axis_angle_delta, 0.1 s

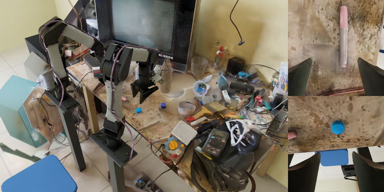R 248 -130 87, -1 0 -100, -17 -99 0, 60. L 259 86 62, 5 -70 -71, -100 -7 -1, 85. Camera -392 -822 894, 54 55 -64, 71 -70 0

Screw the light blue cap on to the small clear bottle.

right position: 0.0 0.0 0.0; gripper: 6.0
left position: 1.7 0.3 2.0; rotation: -0.24 -0.36 0.90 13.6; gripper: 8.7
